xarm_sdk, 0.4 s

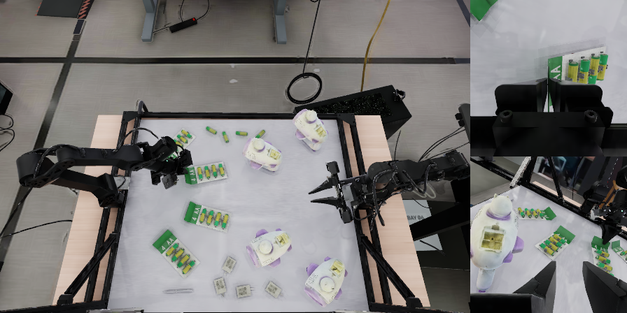R -45 -219 232, -15 94 -32, 88 27 38, 20. L 102 202 52, 11 -54 -84, 24 -80 54, 1. Camera -287 16 1031, 42 0 -91, 1 -100 1
right.set_servo_cartesian([-44.7, -218.6, 232.0, 129.7, -60.4, 153.4])
right.set_gripper_position(209)
left.set_servo_cartesian([102.0, 202.0, 52.1, 147.0, 2.5, 15.1])
left.set_gripper_position(15)

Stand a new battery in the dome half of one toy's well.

right.set_servo_cartesian([-36.2, -183.4, 249.1, 132.7, -39.2, 162.3])
right.set_gripper_position(198)
left.set_servo_cartesian([48.4, 147.8, 133.5, 160.2, 33.7, 21.0])
left.set_gripper_position(0)
